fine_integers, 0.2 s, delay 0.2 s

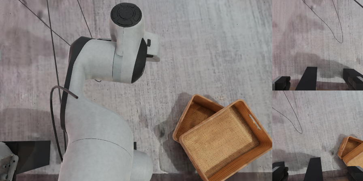R 337 -313 734, -3 1 -100, -11 -99 -1, 78. L 325 175 754, 0 1 -100, 5 -100 -1, 78. Camera 76 -334 1514, 19 0 -98, -1 -100 0
33717,-31325,73430,-31299,1731,413,7797,32515,17488,75408,-31337,-721,65,7800

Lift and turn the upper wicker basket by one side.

34653,-41786,70173,-31147,3974,314,7797,31846,6530,70746,-31451,-1985,676,7800
